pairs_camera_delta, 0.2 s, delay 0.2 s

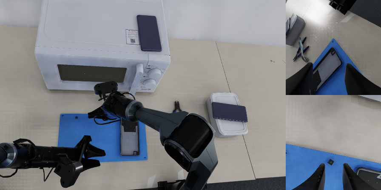R -123 69 862, -20 20 96, 95 -19 24, 22. L -142 204 726, 79 20 58, -47 80 37, 41. Camera 867, 21 -42 -88

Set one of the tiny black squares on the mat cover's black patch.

R: position x=-1 y=+3 z=+8 rotation rx=+1.3 ry=+6.2 rz=+18.8 grip=-1 | L: position x=+0 y=+0 z=+0 rotation rx=+0.0 ry=+0.0 rz=-0.1 grip=+2
